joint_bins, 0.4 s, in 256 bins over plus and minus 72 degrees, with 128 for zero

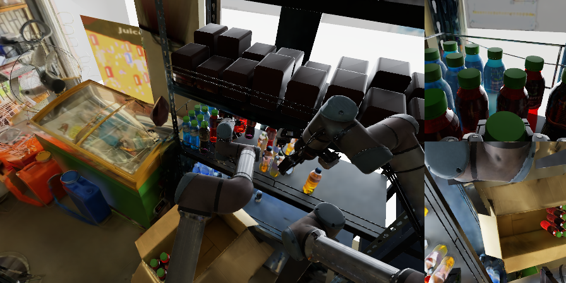R joints 80 -142 106 -69 -90 -3, 171 -201 434, 26 -5 -96, 12 99 -1, 88. L joints 35 -32 53 -174 -86 180, 707 -432 222, 57 -68 -46, -78 -63 -3, 41. Camera -67 361 1055, 56 -48 -67, -65 -76 0

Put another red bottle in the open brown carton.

128 128 128 128 128 128 255 122 112 162 110 131 126 4
